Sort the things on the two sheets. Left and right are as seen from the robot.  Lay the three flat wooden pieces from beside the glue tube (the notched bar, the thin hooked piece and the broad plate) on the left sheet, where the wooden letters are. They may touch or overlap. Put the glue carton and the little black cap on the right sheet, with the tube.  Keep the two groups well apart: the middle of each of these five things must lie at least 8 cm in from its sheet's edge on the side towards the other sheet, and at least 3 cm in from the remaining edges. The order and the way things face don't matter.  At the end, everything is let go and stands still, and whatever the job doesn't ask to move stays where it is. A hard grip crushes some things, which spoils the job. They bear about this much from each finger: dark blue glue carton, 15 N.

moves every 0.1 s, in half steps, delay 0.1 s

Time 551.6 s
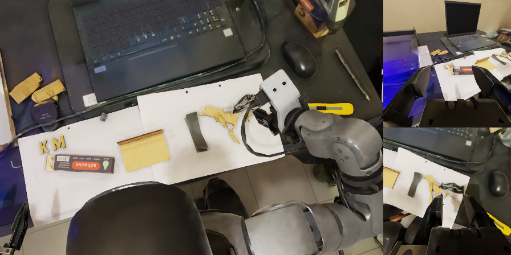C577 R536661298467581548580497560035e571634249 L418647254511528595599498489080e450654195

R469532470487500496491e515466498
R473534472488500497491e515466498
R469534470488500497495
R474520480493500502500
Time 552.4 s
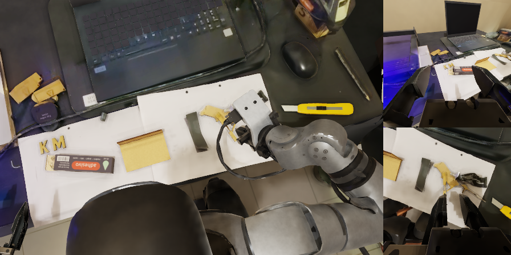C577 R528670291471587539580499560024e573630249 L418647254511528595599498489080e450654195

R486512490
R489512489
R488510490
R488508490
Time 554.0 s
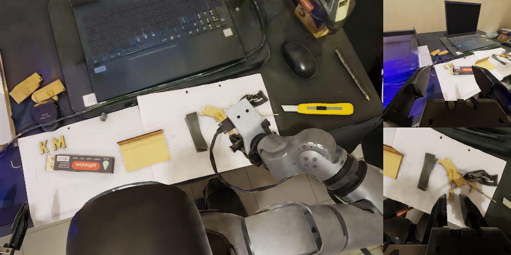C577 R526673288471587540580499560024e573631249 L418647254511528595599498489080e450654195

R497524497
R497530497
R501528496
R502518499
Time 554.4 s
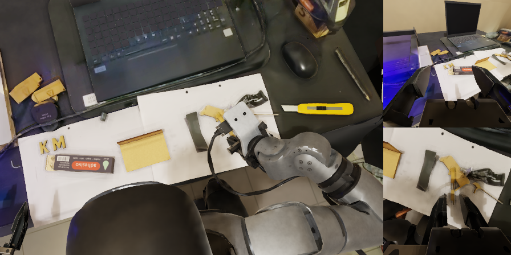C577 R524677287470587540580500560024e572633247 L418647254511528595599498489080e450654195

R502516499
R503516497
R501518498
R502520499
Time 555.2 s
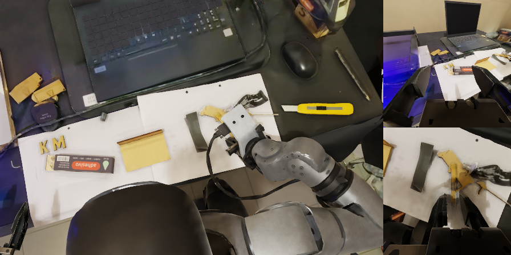C577 R524681288470586541580499560024e571636246 L418647254511528595599498489080e450654195

R504506495
R504506495
R504506495
R504506495
R504506495
R504506495
R504506495
R504506495
R504506495
R504506495
R504502495
R504498495
R504498495497500497494
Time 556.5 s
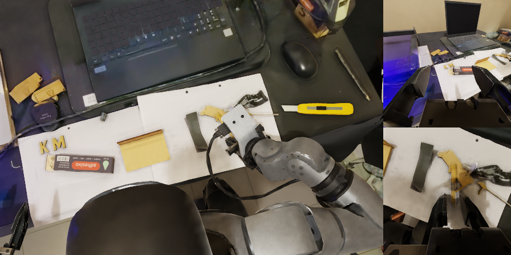C577 R524681288470586541580499560024e571636246 L418647254511528595599498489080e450654195

R504500495497500497494
R501500496498500499489
R501500498498500499490
R501500498498500499492
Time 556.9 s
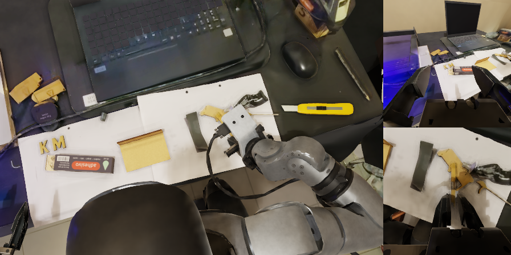C577 R525681287471587540580499560012e571636246 L418647254511528595599498489080e450654195

R501500498498500499494
R501500498500500500495
R501500498500498500495
R502500501500500500495
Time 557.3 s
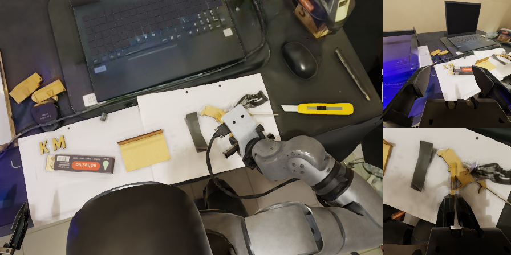C577 R525681287471587540580499560007e571636246 L418647254511528595599498489080e450654195

R500500500500500500504
R500494500
R500488500
R496478499
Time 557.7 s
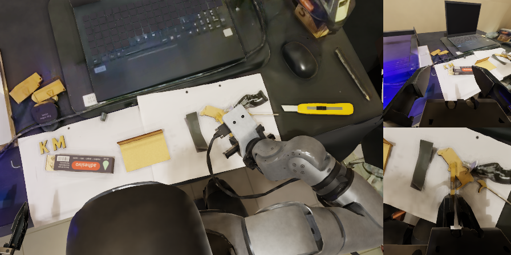C577 R525681287472588539580499560007e571636246 L418647254511528595599498489080e450654195

R491466502
R487448503
R485432502
R485448502
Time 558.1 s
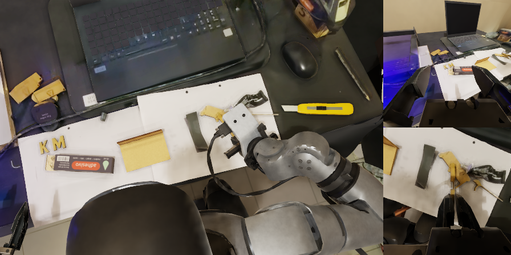C577 R525675286473588539580498560007e572633248 L418647254511528595599498489080e450654195

R487472501500502506500
R491490504
R494492507
R494494507
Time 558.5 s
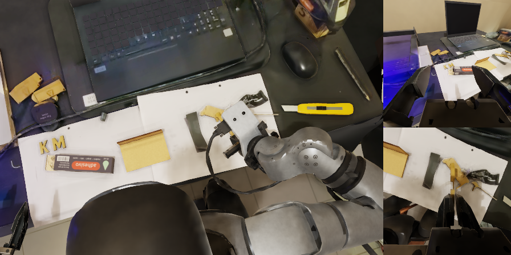C577 R524671286472588538580499560007e573629251 L418647254511528595599498489080e450654195

R494494507
R496496505
hold
hold
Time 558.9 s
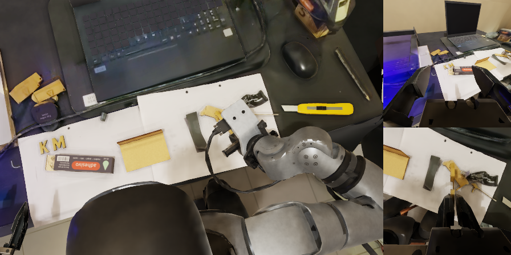C577 R523671286471588539580499560007e573630251 L418647254511528595599498489080e450654195

hold
R487496503502484501500
R474492503500468500500
R470494502501456498500
R473498499497456495500
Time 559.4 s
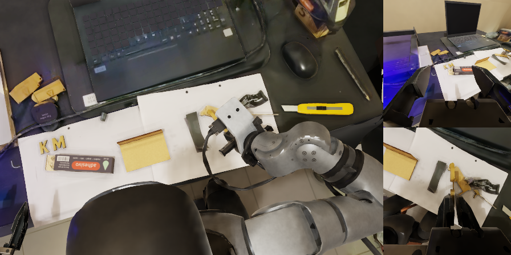C577 R520668288465586537572500569007e572629255 L418647254511528595599498489080e450654195

R474500497497456495500e491480541
R474500497497456495500e491478541
R476502497497458495500
R471502498497458497500
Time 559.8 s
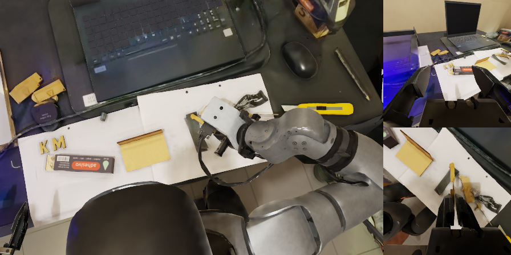C577 R514667288457586526550499587007e570626263 L418647254511528595599498489080e450654195

R474504497497458495500
R475504499499458496500e484484533
R463502498499460496500e475482543
R447502496501464498500
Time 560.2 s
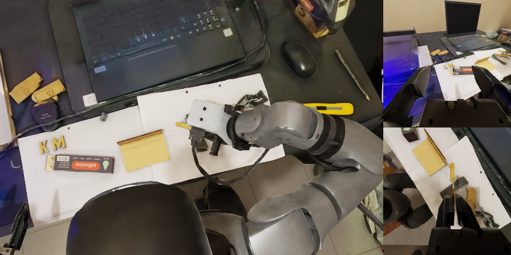C577 R508666288452587513524499597007e565626270 L418647254511528595599498489080e450654195

R433504487499466498500
R436510484497468495500
R435510486498468493500e435496552
R435510488500470494500e435486546
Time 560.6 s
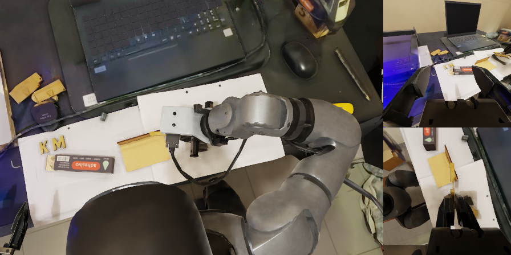C577 R493665285450586500498499600007e554627280 L418647254511528595599498489080e450654195

R433510485499468496500
R430510482499468498500
R432508483502470499500
R431506481502470499500
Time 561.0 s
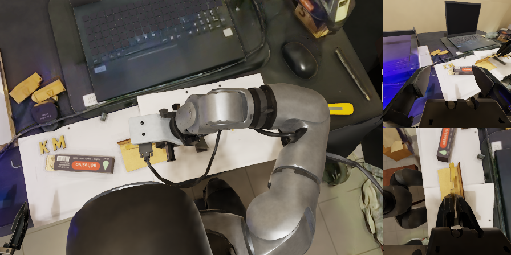C577 R482666282452587489480501598007e543626286 L418647254511528595599498489080e450654195

R435506473502492499500
R438506468504514499500
R447504458502526499500e416552481
R453498460503528497500e430528482
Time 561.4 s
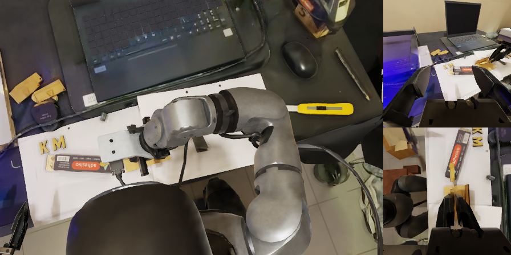C577 R469667275452587488475500597007e528630287 L418647254511528595599498489080e450654195

R457500455501528496500
R452502441497526497500
R454518443498526501500
R470516465499518502500
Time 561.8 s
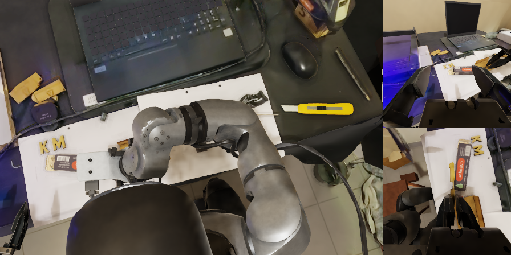C577 R461668266451587497492498600007e518634284 L418647254511528595599498489080e450654195

R488508484500510500500
hold
hold
R499498498
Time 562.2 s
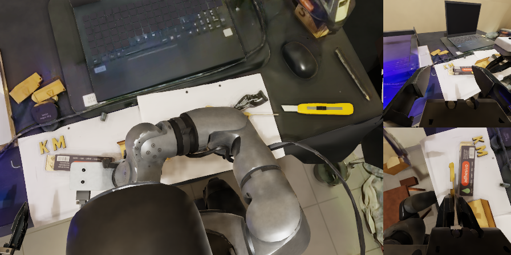C577 R458670263450587500498499600007e515636282 L418647254511528595599498489080e450654195

R499498498
hold
hold
R499498498
R499498496
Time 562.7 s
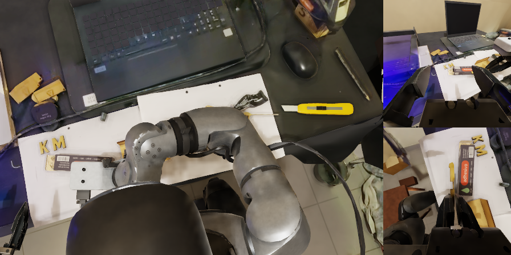C577 R458670264450587501498498600007e515636282 L418647254511528595599498489080e450654195

R479506486498484499500
R465514478499472498500
R467514491504478499500
R480524505506488500500
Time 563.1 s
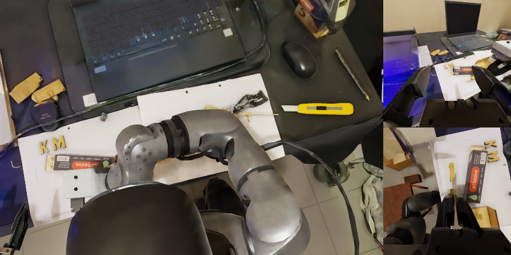C577 R455671260451587493487501599007e512635281 L418647254511528595599498489080e450654195

R484528504504492499500
R485532502506492500500
R487528503506494500500
R489520503506496502500
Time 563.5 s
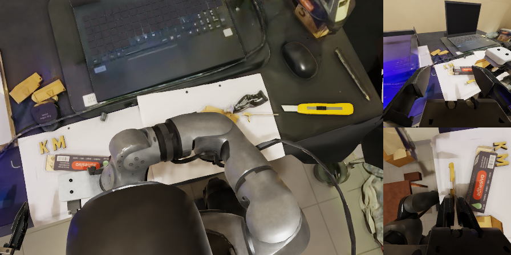C577 R452675259453587490481501598007e509635280 L418647254511528595599498489080e450654195

R493516504
R496516505e499494504
R496518505e501496502
R498520506
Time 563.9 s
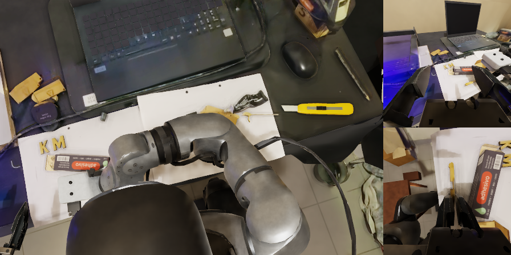C577 R451678258452587490480501598007e509636280 L418647254511528595599498489080e450654195

R498518508
R498512506
R498506508
R498502506504500501514
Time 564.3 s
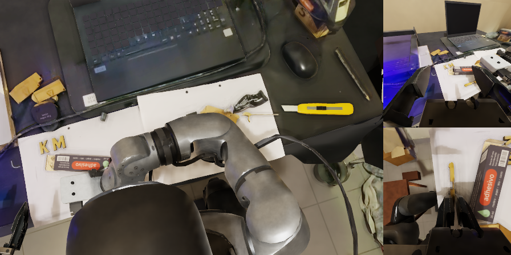C577 R451680259452587490480501598007e509636280 L418647254511528595599498489080e450654195

R498502506504500501512
R498502506504500501507
R498502506
R499502504
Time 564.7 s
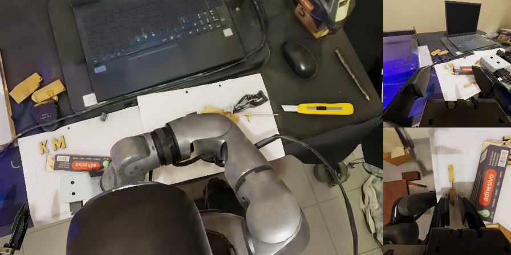C577 R451680259452587491481500598018e509636280 L418647254511528595599498489080e450654195

hold
hold
hold
hold
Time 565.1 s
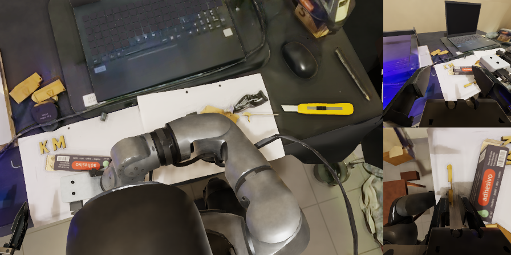C577 R451680259452587492481499598018e509636280 L418647254511528595599498489080e450654195

hold
R500492500
R500486500
R500472500
R500460500
R507444506
R516434511
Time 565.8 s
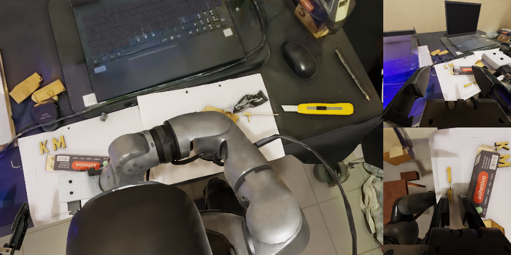C577 R451676260452587492481498598018e509634281 L418647254511528595599498489080e450654195

R533442522
R549456534496502499500
R556472538498504499500
R556482538
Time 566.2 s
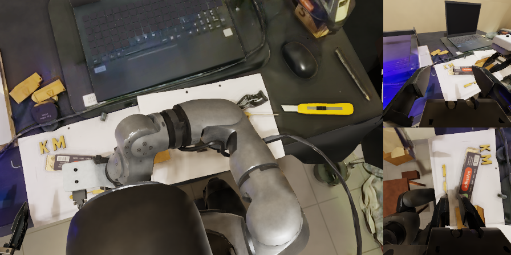C577 R458668265452588493482498598018e514630285 L418647254511528595599498489080e450654195

R558490539498502501505e570478524
R559490541499502502505e575472521
R556492545
R554494538499500502500
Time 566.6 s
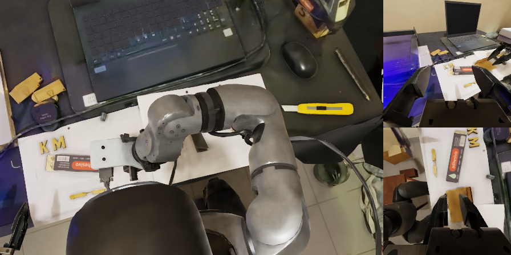C577 R470667273453588493484500599022e529627288 L418647254511528595599498489080e450654195

R557494547501510502500
R559492548501516502500
R558492545501520502505e576474488
R556490545501522502505e573470483
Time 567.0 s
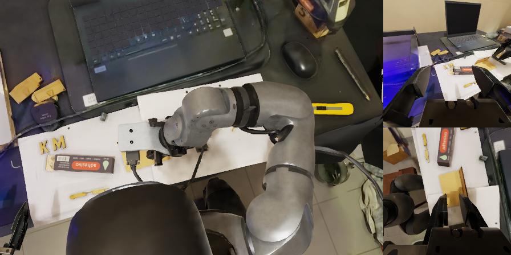C577 R481667280453588496491500600023e540626287 L418647254511528595599498489080e450654195

R558494543501524502500
R559496541499524502500
R557492549503524505500
R557492549503522505500
